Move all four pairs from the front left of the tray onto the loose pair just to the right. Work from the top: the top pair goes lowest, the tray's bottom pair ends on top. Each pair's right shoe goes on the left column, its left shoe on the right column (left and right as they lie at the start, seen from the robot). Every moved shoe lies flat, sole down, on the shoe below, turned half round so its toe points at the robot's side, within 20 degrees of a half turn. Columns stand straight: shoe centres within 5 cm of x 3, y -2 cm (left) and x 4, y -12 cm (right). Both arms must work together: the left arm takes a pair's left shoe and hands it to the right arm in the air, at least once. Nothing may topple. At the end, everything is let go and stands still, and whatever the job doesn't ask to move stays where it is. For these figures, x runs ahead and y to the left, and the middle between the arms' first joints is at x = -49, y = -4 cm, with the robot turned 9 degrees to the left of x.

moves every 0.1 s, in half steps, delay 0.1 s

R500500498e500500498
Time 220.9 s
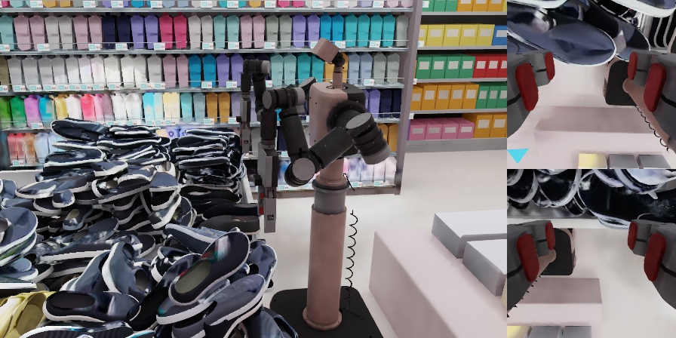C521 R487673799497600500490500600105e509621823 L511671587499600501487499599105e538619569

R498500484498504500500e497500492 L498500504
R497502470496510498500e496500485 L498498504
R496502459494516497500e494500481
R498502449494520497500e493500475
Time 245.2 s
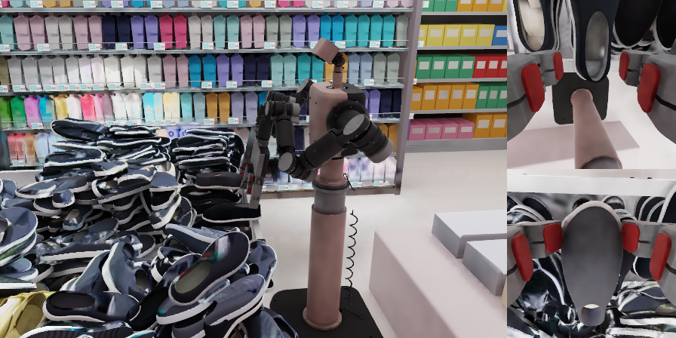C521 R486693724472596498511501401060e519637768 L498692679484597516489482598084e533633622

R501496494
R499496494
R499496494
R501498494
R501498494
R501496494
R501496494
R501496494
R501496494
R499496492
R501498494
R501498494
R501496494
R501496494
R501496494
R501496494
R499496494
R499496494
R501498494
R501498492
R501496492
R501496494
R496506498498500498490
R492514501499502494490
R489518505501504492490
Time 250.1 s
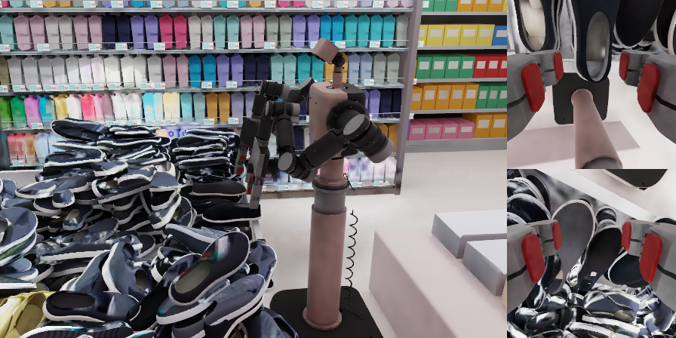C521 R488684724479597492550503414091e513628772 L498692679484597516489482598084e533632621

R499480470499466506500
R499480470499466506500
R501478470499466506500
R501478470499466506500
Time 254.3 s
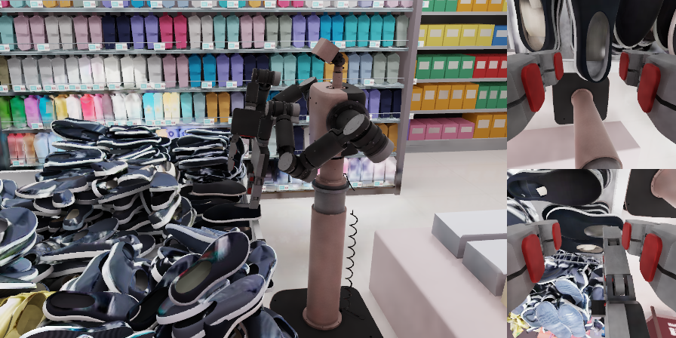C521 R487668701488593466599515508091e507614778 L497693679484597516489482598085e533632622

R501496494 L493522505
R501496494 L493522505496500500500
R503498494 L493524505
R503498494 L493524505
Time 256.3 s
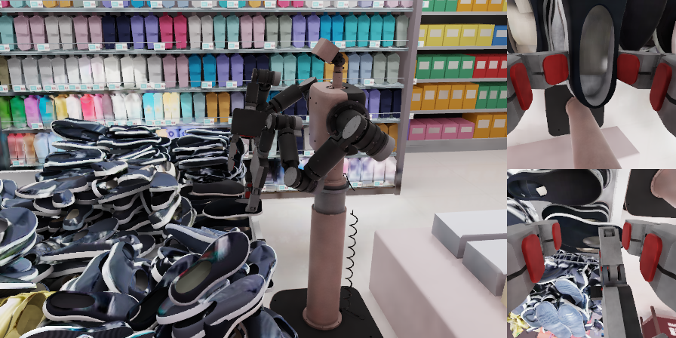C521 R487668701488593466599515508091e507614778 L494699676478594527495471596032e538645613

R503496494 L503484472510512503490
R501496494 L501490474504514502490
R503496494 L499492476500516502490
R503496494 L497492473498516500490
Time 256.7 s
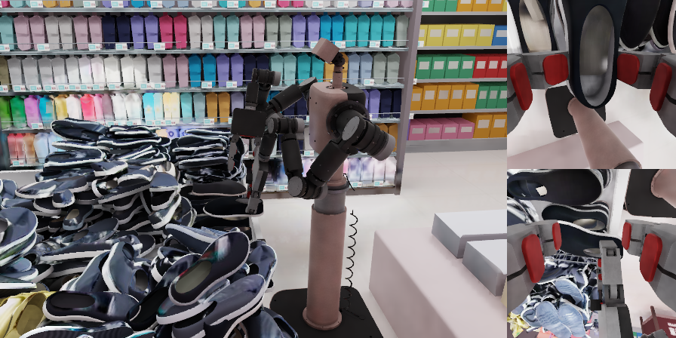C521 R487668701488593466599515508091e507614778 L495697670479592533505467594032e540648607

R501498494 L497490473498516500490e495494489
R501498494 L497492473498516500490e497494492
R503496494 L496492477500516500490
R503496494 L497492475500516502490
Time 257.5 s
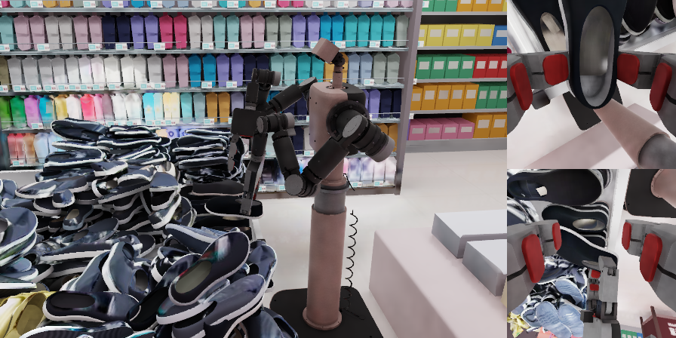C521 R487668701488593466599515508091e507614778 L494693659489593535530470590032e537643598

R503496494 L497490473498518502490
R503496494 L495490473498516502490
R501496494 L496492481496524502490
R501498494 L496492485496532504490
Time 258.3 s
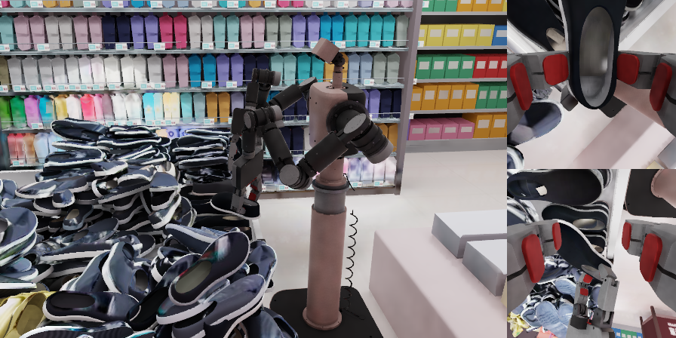C521 R487668701488593465599515508091e507614778 L492691656496595532563477575031e532633596

R503496494 L495500526495524506490
R503496494 L495500526495524508490
R503496494 L495500526495524508490
R501498494 L495500526495524508490
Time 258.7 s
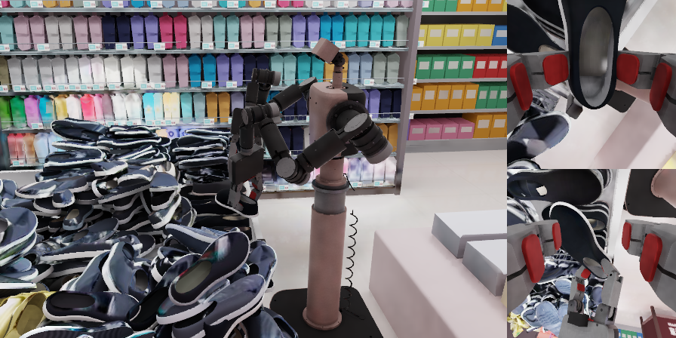C521 R487668701488593465599515508091e507614778 L492691661498596529577483562031e530629600

R501498494 L495500526495522508490
R503496494 L497500526497522508490
R503496494 L495500526497524508490
R503496494 L495500526497524508490
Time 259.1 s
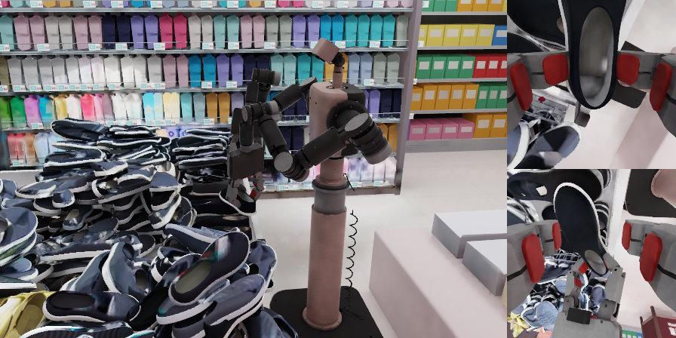C521 R487668701488593465599515508091e507614778 L491691667497596527587490548031e528626604

R503496494 L495494524497522506490
R501498494 L498492522499520506490
R501498494 L498492514499512506490
R503496494 L496486520499520506490
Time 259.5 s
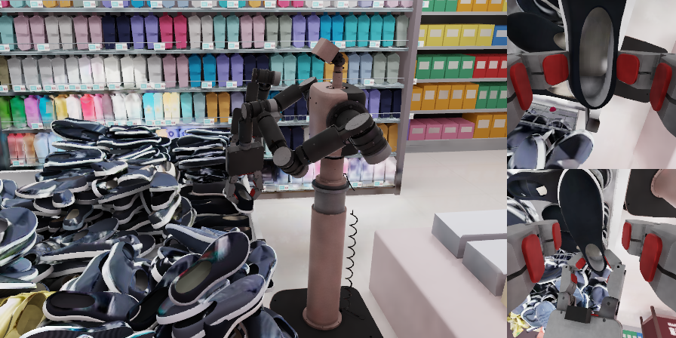C521 R487668701488593465599515508091e507614778 L489690672496597526594495534031e527622608

R503496494 L492474533499532510490
R503496494 L494470538499532512490
R503496494 L494470538499534512490
R501498494 L496482520499520506490
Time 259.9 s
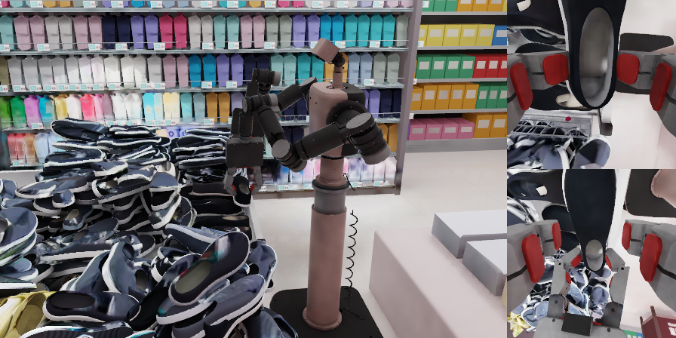C521 R487668701488593465599515508091e507614778 L488684680495596526600503508031e526617612

R501498494 L500494504
R503496494 L500500500
R503496494
R501496494
R501496494
R503496494
R503496494
R503498494
R503498494
R501496494
R501496494
R503496494
R503496494
R501496494
R500498496
R503498494
R503496494
R503496494
R503496494
R501496494
R501496494
R503498494
R503498494
R501496494
R503506490498498502500 L500494504
R504518486497500506500 L499486506
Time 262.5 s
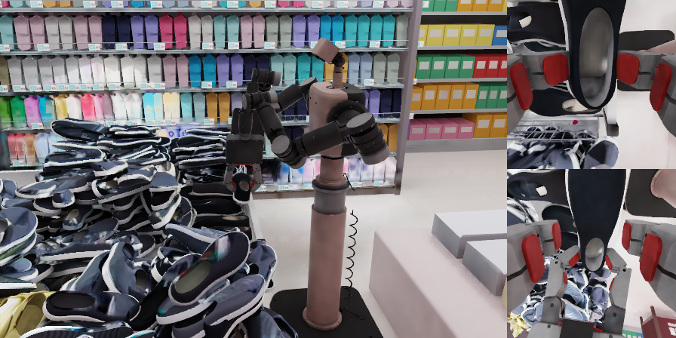C521 R488668701489593465598515508091e507615778 L488683681495596526600504506031e526615614

R503512488 L500490504
R503512488 L500490504
R502520486498500504500 L499484506
R500522484 L501482508
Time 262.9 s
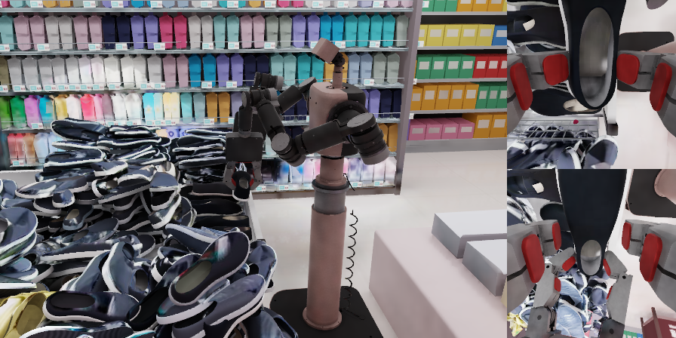C521 R488673699485592465598518507091e508619778 L487680682494596527600504507030e526612615

R498520484 L503484508
R499510490500500502460 L502490504
R501502494500500502460e508514487
R501500492498498500460e510512487
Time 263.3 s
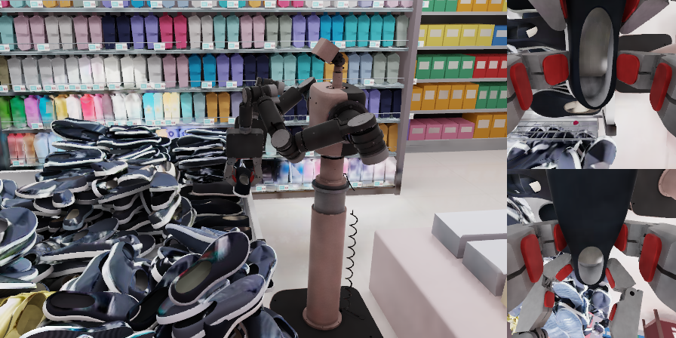C521 R487677697485592465598519507052e509621778 L488677684495596528600504506030e526610616

R503498490498498500460
R503498492500500500466
R503498494498500500467
R501498494498500500467
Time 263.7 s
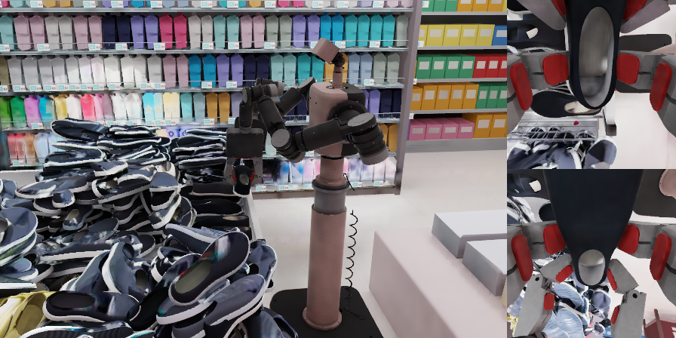C521 R487677697485592464598519507041e509623777 L488677684495596528600504506030e526610616

R501498494500498500467
R501496494 L500498500500500502540
R501496492 L500494498500500502540
R503498494e505508491 L500492498500500500540
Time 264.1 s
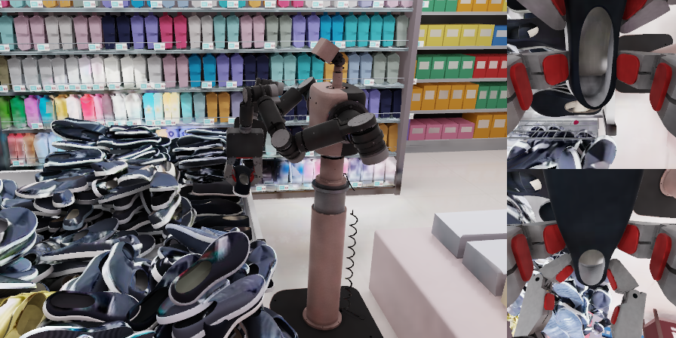C521 R487677697485592464598519508041e509623777 L488677683494596527600505506047e526610616

R503496494e507508491 L500492498500500500532
R503496494 L500492498500500500522
R501496494 L502492498500500500506
R498504496 L504482496
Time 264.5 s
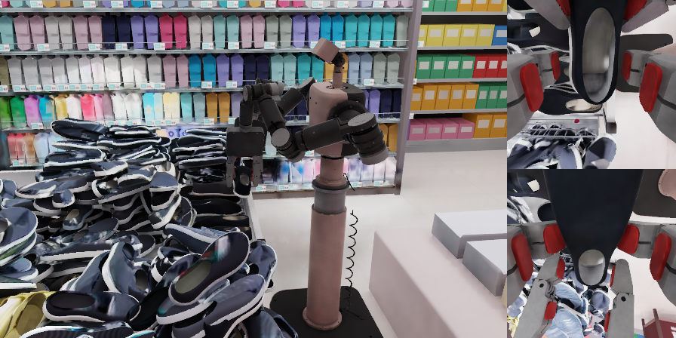C521 R487677697485592465598518508041e510624776 L488675683494596527600505507094e526609616

R498512498 L505476494
R498516500 L505476494
R496514500 L507476493
R486506498498510500490 L506486485500496498500
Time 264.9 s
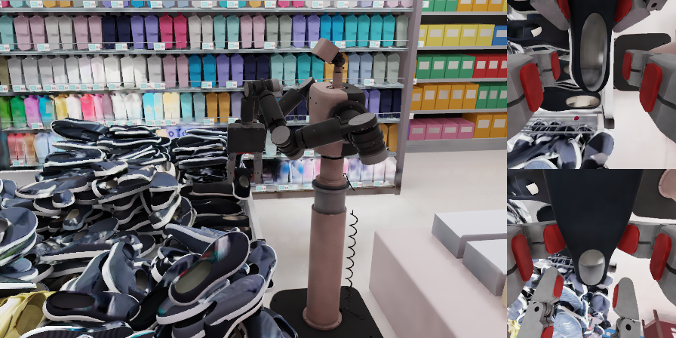C521 R487681698485592465598518508041e510626777 L489671681494596527600505506094e526607615

R478498498498518498490 L502496478500490498500
R476496495498524496490 L501500476500486496500
R474496495496532496490 L501502476498484496500
R477496493496532496490e510502479 L499506476498482496490e502516498
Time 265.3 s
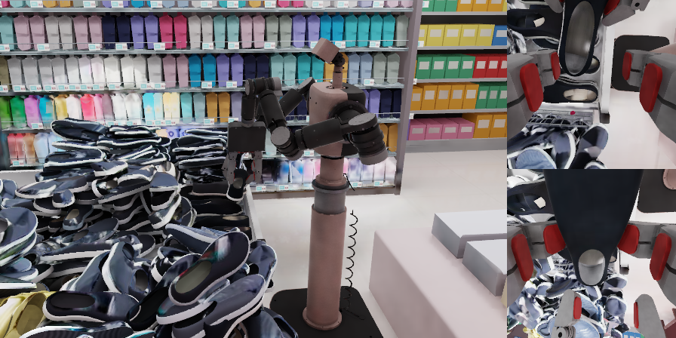C521 R481682699482593467598516491041e511626776 L489669677493596526599503515094e525607613

R479496494496532496490 L498510480500484496490e502520498
R477496493494532495490 L498514486501484494505
R477496493494532495490 L494518485499484494500
R476496495494532495490 L493522487498482496500
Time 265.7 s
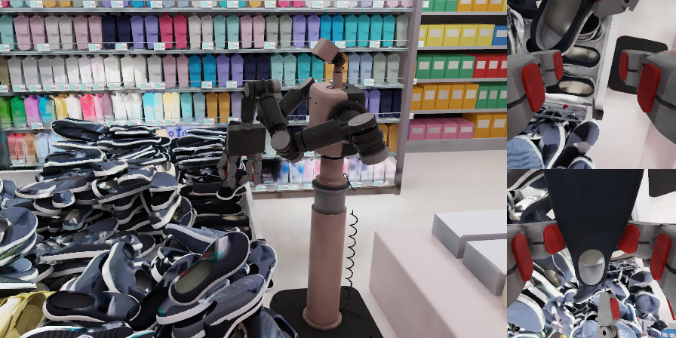C521 R476681699477592470593512466041e512626773 L489672672494597525596499527084e525611612

R477494493494532495490 L493522489500482496500
R477496493494532495490 L493522489500484496500
R476498495494532497490e499484492 L493520489500484496500
R478502496494532497490e498488496 L493520489501484494500
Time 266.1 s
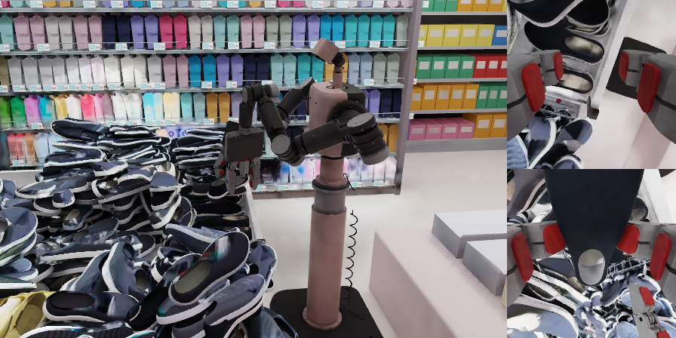C521 R470682699473592473581507442041e513625770 L488677669494597523592496540084e526614611

R480506498496528498490 L493520489501484494500
R489502495498518500490 L497512492500490498500
R492504495496518500490 L497510494500490498500
R491508495494524497490 L496512496500488496500
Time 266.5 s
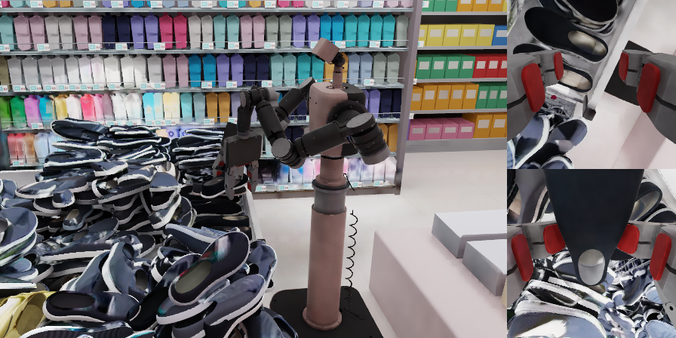C521 R466683700469592477566504425041e514624768 L486680667494597523586493550084e526616610

R492506495496518500490 L498510496500490496500
R494504495496522500490 L496508496500488496500
R494504495494530499490e503496492 L496508496500486496500
R497500494496516500490e498494500 L498506498500492498500
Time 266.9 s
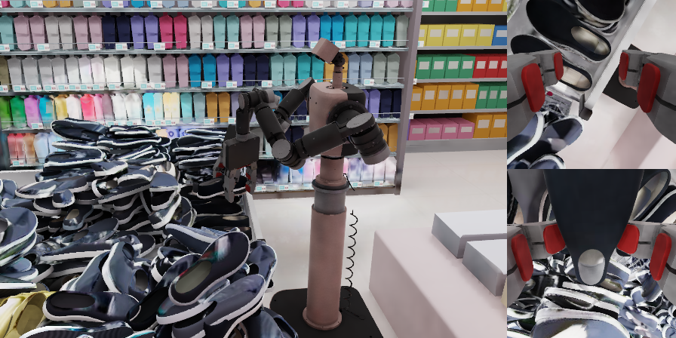C521 R464685700466592480552501415041e515625766 L485682666495597523582491557085e526617610

R497498494496518500490 L498506498500490498500
R494502495492530499490 L498506496500484496500
R497502494492532501490 L498506498502484496500
R499500494494532501490 L498504498502484496500
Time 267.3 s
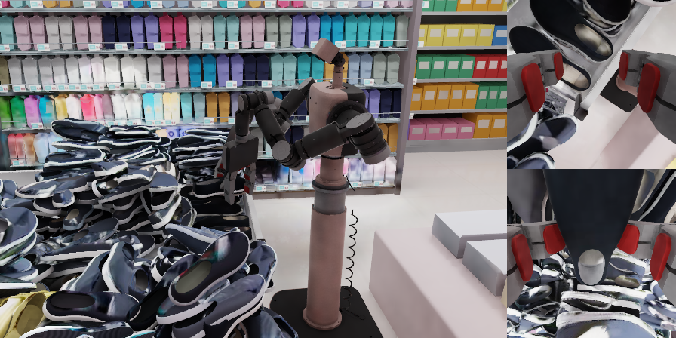C521 R463686700463591484535497406041e516625765 L485683666495597523575489565085e526618610

R501500492494532501490 L500504498503482494500
R501498492496516500490e499488494 L500502500500490496500e500502500
R501498492496516500490e498486496 L500502500500492498500
R494498495496516502490 L498504498502486496500
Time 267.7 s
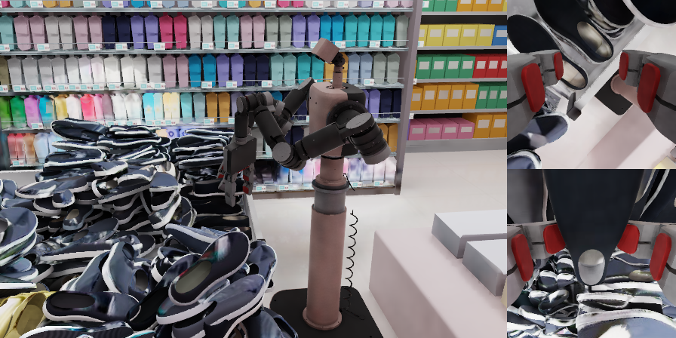C521 R462687701460591489515495401041e518624761 L485684665495597524567486572085e527619610

R497500494 L498504498502484496500
R499500494 L498504498502482496500
R499498494 L498504498502484496500
R497498494 L500506498502484496500
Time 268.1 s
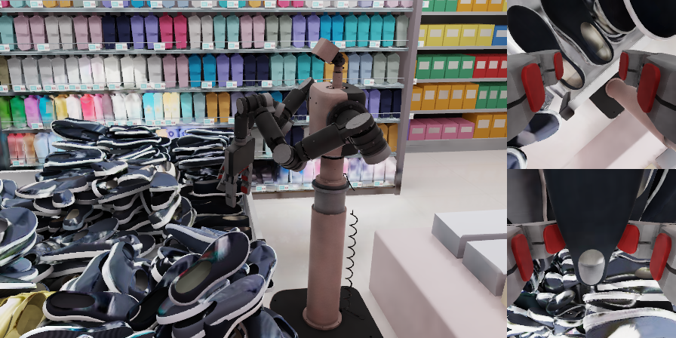C521 R462688700460591490511493401041e518624761 L484685665495597525556482581085e527621610

R496500496 L500504498502484496500
R498498496 L500502500502492498500
R499498494 L498502500502492498500
R499498494 L498504498502486496500
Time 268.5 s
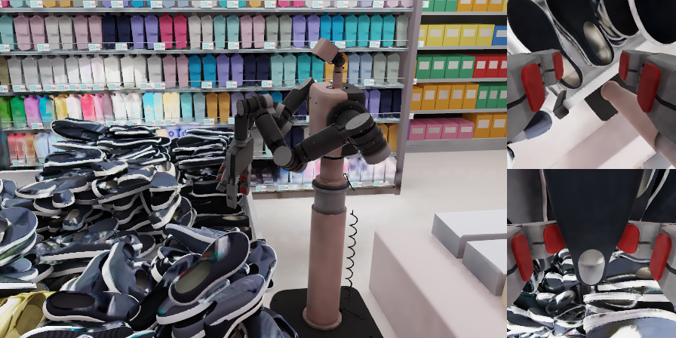C521 R461688701460591490511493401041e518624761 L484685665495596526548480585085e528623609

R499498494 L500504498502490498500
R499498494 L500504500502490498500
R499498494 L498504498502486496500e499502490
R499498494 L500502498502490498500e499500488
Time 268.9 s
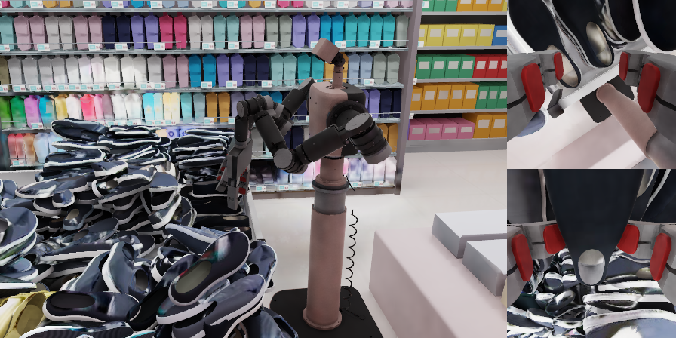C521 R461689701460591490511493401041e518624761 L484687663494596526539478589085e528624608

R497498494 L500502498
R497498494 L498504498
R498498496
R499498494 L500504498
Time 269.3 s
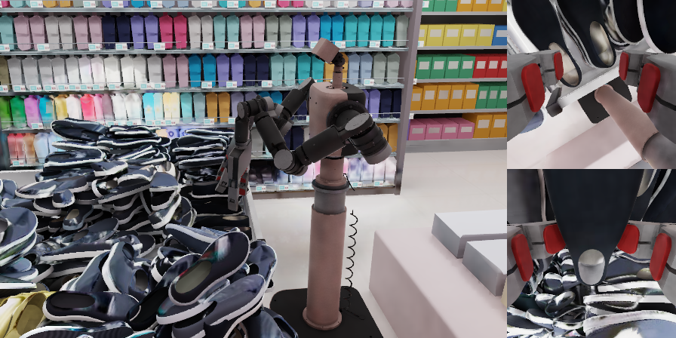C521 R460690701460591490511494401041e518624762 L483687663494596527537477590085e528625607

R499498494 L500504500
R499498494 L500502500
R499498494
R501496494
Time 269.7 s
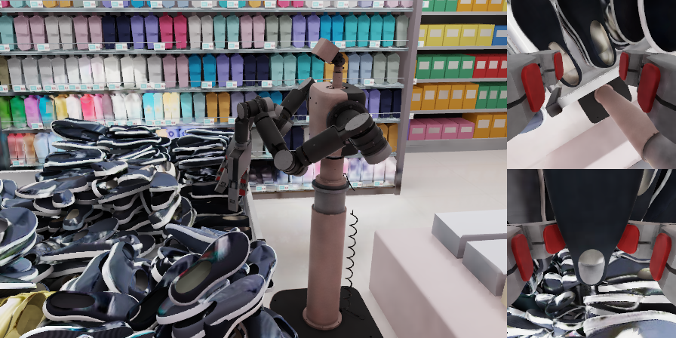C521 R460690701460591490511493401041e518624762 L484687663494596527537477590085e528625607

R501496494
R501496494
R501496494
R501496492
R501494492
R501494494
R501496494
R501496492
R501496494
R503496494
R503496492
R501496494
R501496494
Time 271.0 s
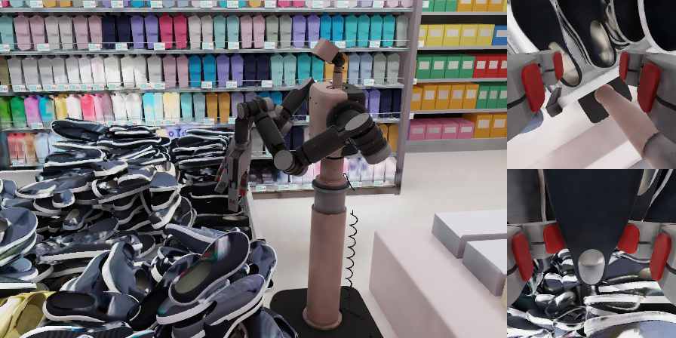C521 R460690701459591490511493401041e518625762 L484687663494596527537477590085e528625607

R501496494
R501496492
R501496492
R500496496
R500496496
R500498496
R500498496
R500498496
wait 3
R494508501
R488518501502500502490
R488522503
R488520503504500502490
R487522505
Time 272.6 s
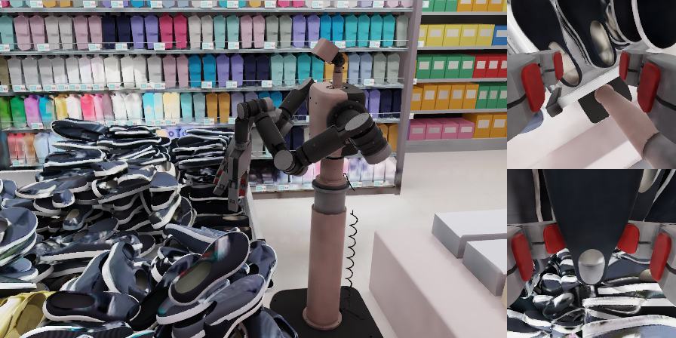C521 R457694701458590491511495401041e518626762 L484687663494596527537477590085e528625607

R487524505
R490522503
R493522505502502502490e511518495
R498510504502502502540e511514493
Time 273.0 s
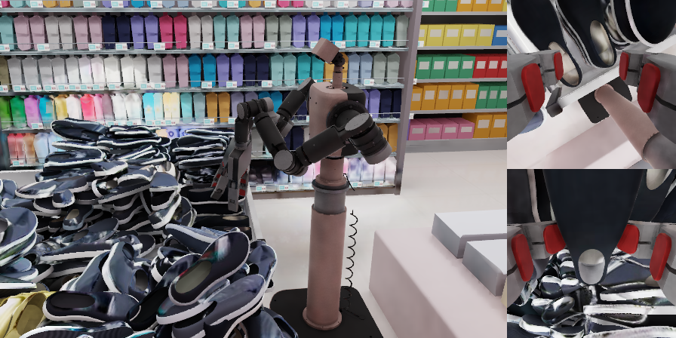C521 R455698701457590491511496401041e518627762 L484687663494596527537477590085e528625607

R504502500500500498540
R502498498500500498540
R502496500500500500514
R502496500500500500512
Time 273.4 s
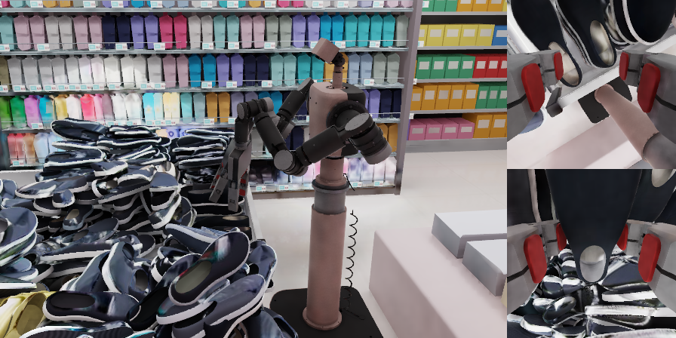C521 R454698701457590491511496401081e519628762 L484687663494596527537477590085e528625607

R500496500
R508476501496492500500
R514454500492482499500e491514523
R518454502496474498500
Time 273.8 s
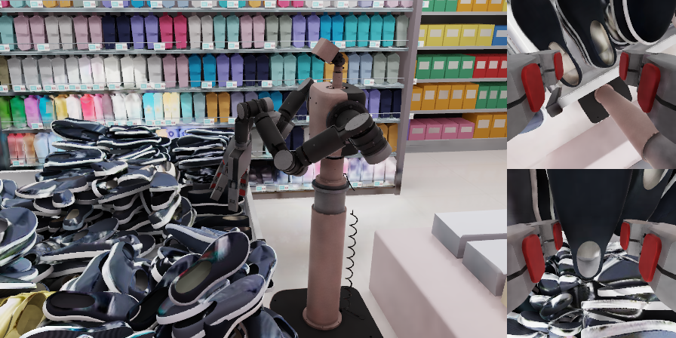C521 R456694700458590488516494401086e518628763 L484687663494596527537477590085e528625607

R522460502498468496500
R521474506500466496500
R521488506502466496500
R521496510506466497520
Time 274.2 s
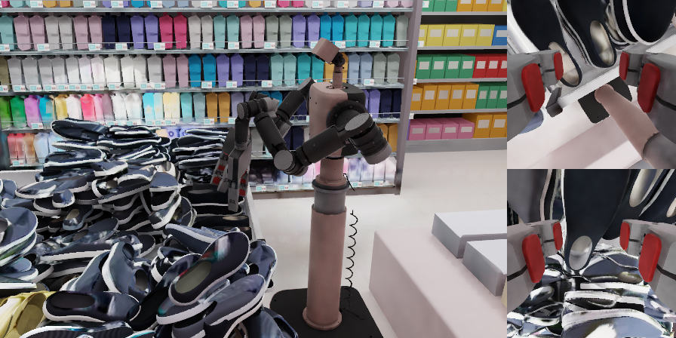C521 R461687702466591477542493410086e515629769 L484687663494596527537477590085e528625607

R521498510508466497520
R521498510506466497506
R523496511506468497500e483486524
R523490511506472499500
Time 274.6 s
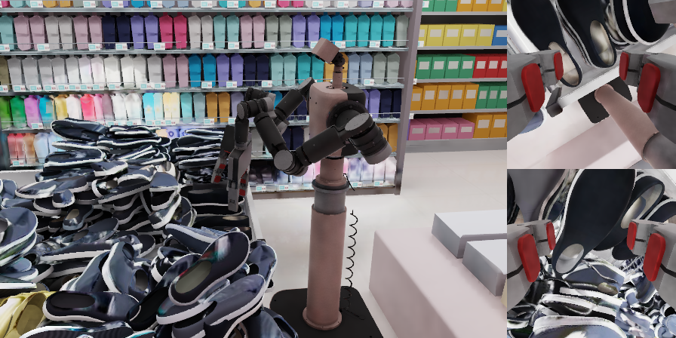C521 R466687703474593474562496422105e512627773 L484687663494596527537477590085e528625607

R523482513506472501500
R531476512508468499500
R535472512508466499500
R533470512508466501500
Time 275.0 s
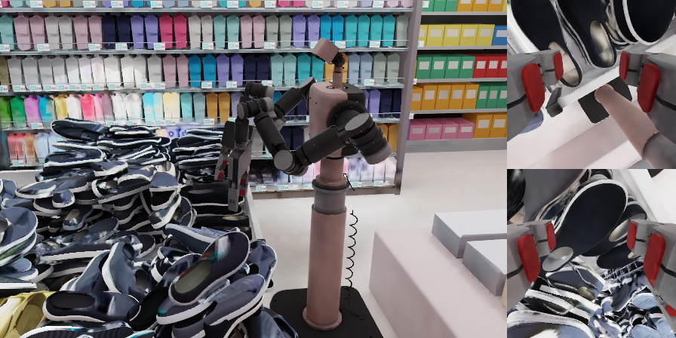C521 R474682706482595474581500441106e510622776 L484687663494596527537477590085e528625607

R533470514508464503500
R535470514508464503500
R537472514508466501500
R535472512508466503500
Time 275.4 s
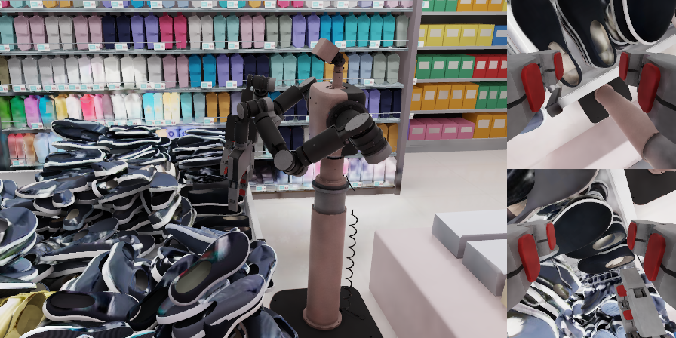C521 R480676709487596476593504463106e508617776 L484687663494596527537477590085e528625607

R535470512508464503500
R535470514508464503500e493466509
R535470512506464505500e493466509
R532472516507466507500
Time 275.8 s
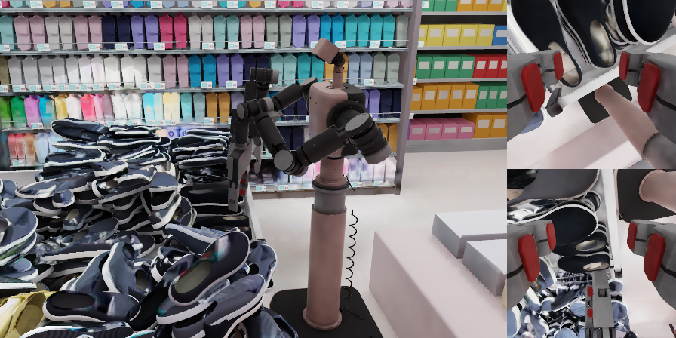C521 R489670712491597478599507490106e507611776 L484687663494596527537477590085e528625607

R535472514508466505500
R519484506504482502500
R504496500
hold
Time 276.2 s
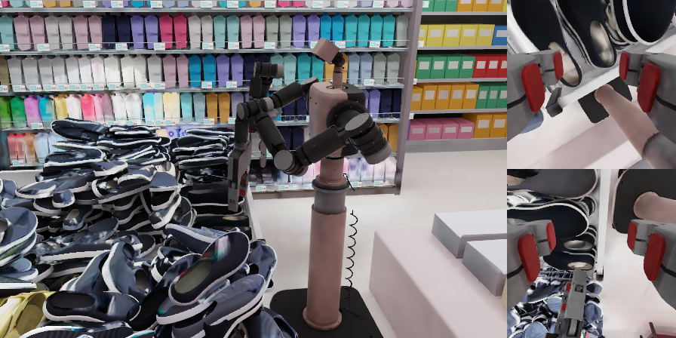C521 R494666714492598480599510508106e507607776 L484687663494596527537477590085e528625607

hold
hold
L497510494498496500500e500502502
L490532481492484501500e506516505
L486554466484470502500e511534509
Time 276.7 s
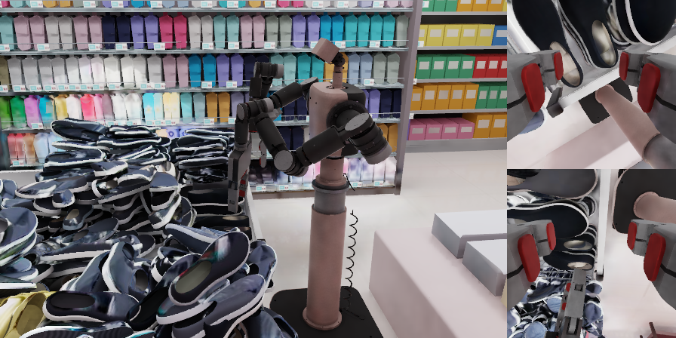C521 R494666714492598480599510508106e507607776 L482690661492597524532480593085e529628607

L484566460481462506500e517546514
L486564464483458510500e523554513
L489560471487458513500e527554513
L494546483492464513500e527550513
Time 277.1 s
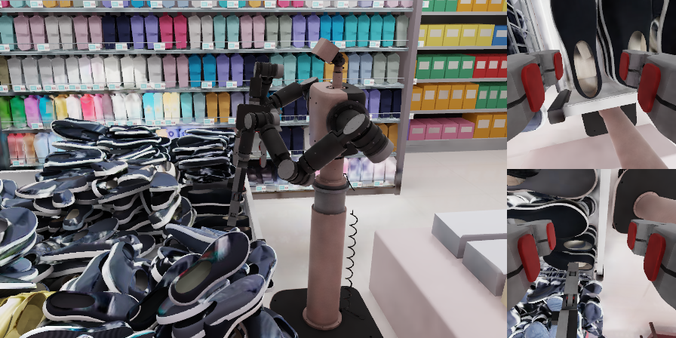C521 R494666714492598480599510508106e507607776 L478702654481598509506492600085e532635609

L495532489495472509500e523538513
L500518498497484506500e513522508
L502508500e506510501
hold
